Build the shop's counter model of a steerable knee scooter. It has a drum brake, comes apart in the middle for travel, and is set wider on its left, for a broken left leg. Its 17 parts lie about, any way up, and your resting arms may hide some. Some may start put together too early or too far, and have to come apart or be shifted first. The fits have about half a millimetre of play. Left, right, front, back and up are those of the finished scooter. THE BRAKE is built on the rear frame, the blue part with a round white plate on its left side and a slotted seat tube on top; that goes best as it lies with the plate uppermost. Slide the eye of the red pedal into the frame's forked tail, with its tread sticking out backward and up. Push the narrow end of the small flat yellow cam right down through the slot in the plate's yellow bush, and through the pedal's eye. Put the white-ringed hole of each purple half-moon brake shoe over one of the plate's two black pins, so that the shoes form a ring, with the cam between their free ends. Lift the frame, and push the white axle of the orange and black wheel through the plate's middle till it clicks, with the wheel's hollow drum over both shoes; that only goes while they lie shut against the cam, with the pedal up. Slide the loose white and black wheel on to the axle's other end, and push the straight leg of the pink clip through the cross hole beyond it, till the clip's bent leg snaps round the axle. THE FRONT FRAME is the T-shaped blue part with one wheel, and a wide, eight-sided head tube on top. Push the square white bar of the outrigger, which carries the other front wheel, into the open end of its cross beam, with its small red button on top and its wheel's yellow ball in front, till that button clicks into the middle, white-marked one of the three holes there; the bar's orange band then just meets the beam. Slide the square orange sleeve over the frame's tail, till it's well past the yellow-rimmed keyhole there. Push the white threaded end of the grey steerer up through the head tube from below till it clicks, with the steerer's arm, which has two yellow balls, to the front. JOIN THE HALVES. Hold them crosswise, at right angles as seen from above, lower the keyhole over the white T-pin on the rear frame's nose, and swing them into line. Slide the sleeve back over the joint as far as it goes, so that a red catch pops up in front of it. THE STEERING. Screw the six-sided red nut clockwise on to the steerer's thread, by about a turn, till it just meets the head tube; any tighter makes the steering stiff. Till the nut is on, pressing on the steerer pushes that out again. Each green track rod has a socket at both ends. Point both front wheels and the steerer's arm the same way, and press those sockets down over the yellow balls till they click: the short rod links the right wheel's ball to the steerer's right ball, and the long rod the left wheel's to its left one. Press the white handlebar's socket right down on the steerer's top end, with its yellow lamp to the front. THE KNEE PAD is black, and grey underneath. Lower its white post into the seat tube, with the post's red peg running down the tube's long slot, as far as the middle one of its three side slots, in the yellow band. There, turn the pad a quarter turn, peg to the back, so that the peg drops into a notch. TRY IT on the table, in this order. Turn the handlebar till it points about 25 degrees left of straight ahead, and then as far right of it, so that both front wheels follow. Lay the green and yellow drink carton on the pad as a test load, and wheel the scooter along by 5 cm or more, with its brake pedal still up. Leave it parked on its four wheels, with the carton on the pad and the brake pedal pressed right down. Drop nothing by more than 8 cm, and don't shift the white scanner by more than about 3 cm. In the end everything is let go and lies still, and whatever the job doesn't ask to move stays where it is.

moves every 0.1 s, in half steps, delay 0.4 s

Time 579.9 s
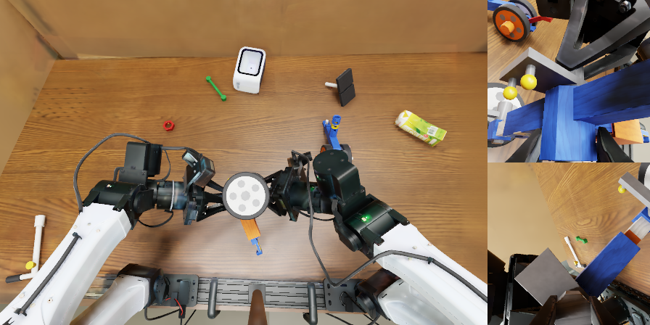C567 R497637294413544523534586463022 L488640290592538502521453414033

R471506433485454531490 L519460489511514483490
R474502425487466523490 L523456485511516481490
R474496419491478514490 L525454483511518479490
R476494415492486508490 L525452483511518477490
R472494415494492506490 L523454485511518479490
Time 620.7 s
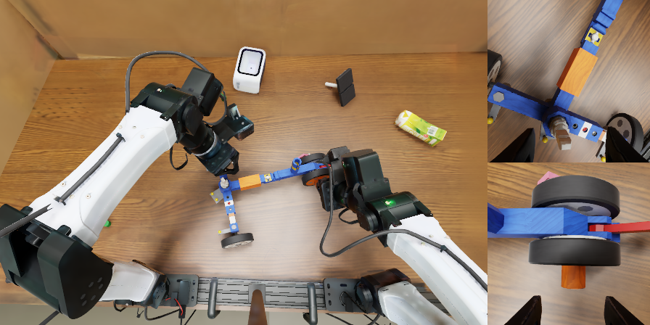C567 R544665305483586548597506525043 L486644311536593501554480418044

L529576483506520504500
L521568481498512504500
L509546482496506504500
L505528482496504504500
L503516484
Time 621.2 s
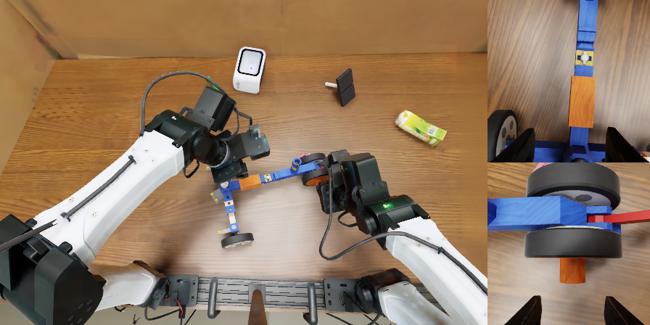C567 R545667303483586548597506524043 L493653312540591509525499403044

L503514484
L503512484
L503512484
L501510488
L500506492
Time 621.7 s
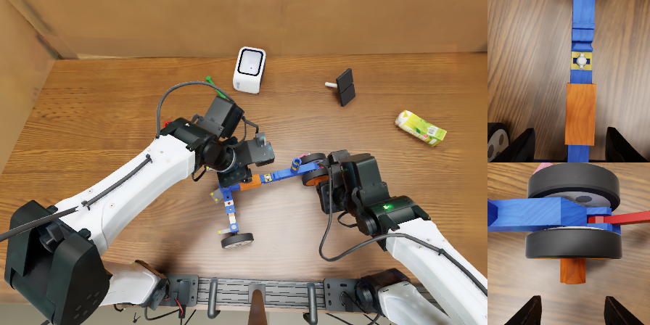C567 R545667303483586548597506523043 L494657312539592508524498403044

L500502496
hold
hold
hold
R498508504
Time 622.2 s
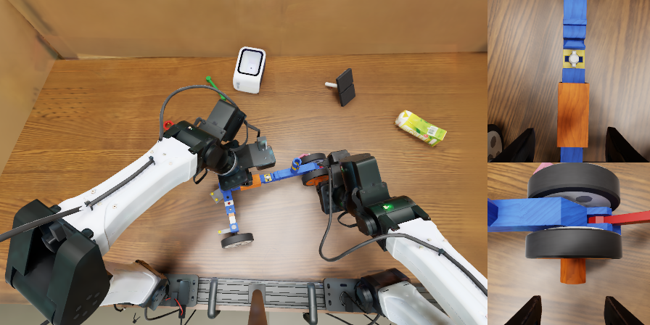C567 R545667303483586548597506523043 L494659310538592506523497403044

R498516508
R496532510498498498500
R496542508494498496500
R498542506494498496500
R500528502494498496500
R502524502
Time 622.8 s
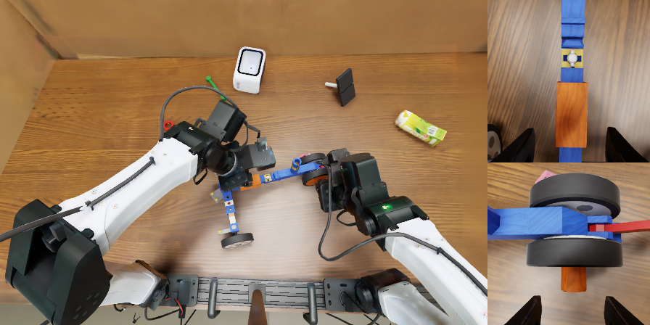C567 R544668306483585551597506524043 L494659310538592506523497403044

R500522504
R500524504
R502524502
R502520502
R502520502
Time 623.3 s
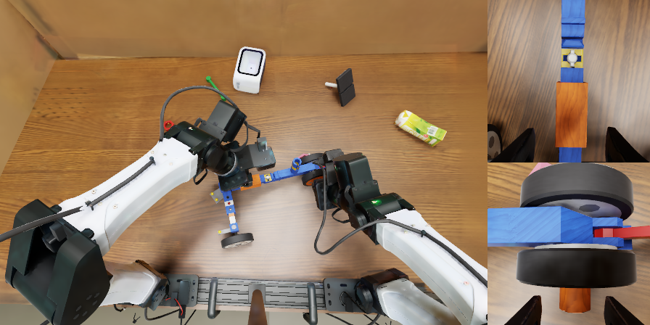C567 R543673308483585549597506524043 L494659310538592506523497403044

R500520502
R502518500
R502514498
R504510498
R504510498
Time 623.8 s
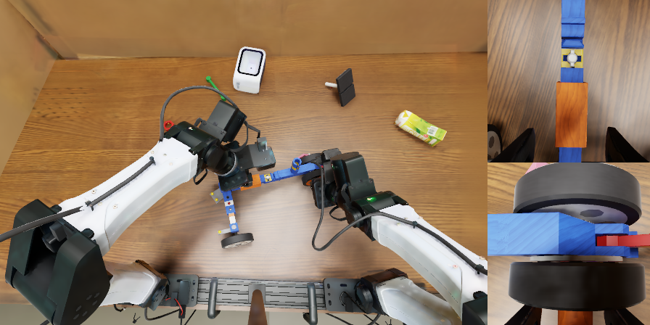C567 R543675309483585549597506524043 L494659310538592506523497403044

R504508498498500498494
R504508498498500498494
R504506498498500498488
R502504498498500498488
R502502500500500498488
R502502500500500498488
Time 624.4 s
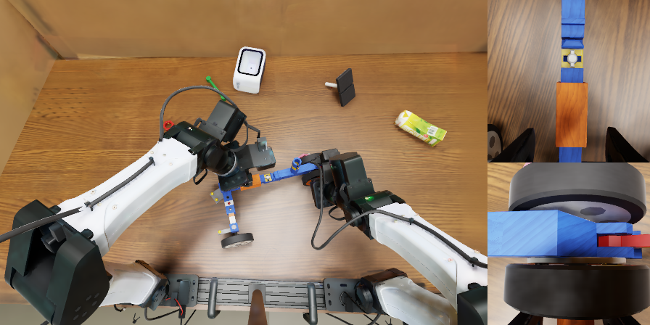C567 R543676309483586548597506524038 L494659310538592507523498403044

R500500500500500500488
R500500500500500500488
R500500500500500500494
R500500500500500500494
R500500500500500500494
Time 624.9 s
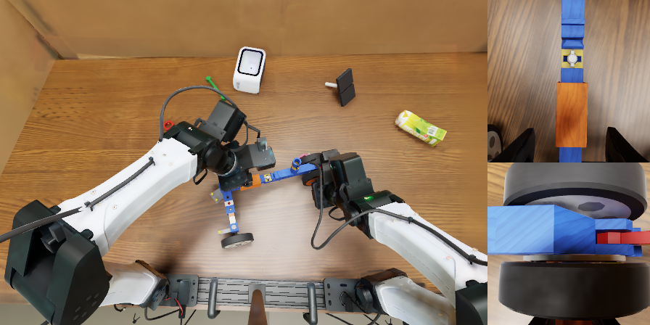C567 R543677309484586548597505524022 L494659310538592507523498403044

R500500500500500500504
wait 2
L506508502
L512516501500500498500
L516530501
L516540499496500500500
L514546497494500502500
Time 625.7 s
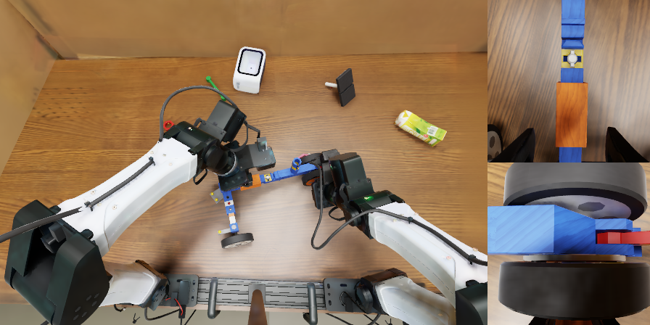C567 R543677309484586548597505524022 L495659310538592507523498403044

L508544496492500504500
L506540494490500504500
L504536498492500504500
L506538498492500504500
L504540496492498504500
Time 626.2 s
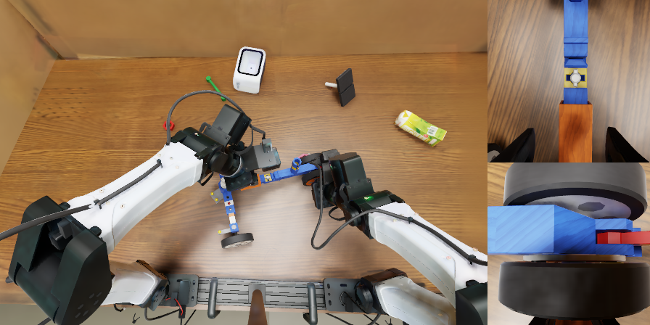C567 R543677309484586548597505524022 L498662311541591509521500402044

L502536496492498504500
L502534496492498504500
L502534498492498504500
L500532496492500504500
L498530496492500504500
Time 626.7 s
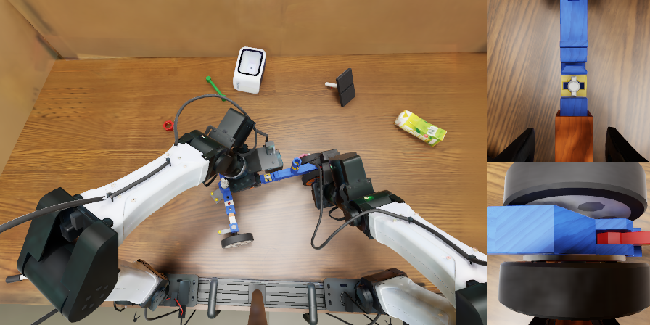C567 R543677309484586548597505524022 L500665311541591509521500402044

L498524496494500504500
L498524496494500504500
L498524496494500504500
L498522496494500504500
L498518496494500504500
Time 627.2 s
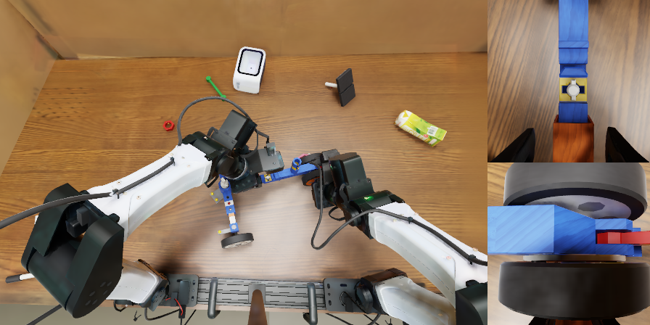C567 R543677309484586548597505524022 L501667311541591509521500402044

L498510498
L500504500
hold
hold
hold
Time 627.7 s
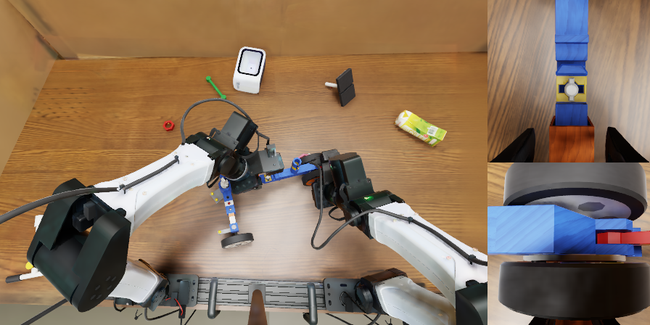C567 R543677309484586548597505524022 L500669311540592507521498402044

hold
hold
L502496502502500498464
L502496502502500498464
L500496502502498500482
L500496502502498498482
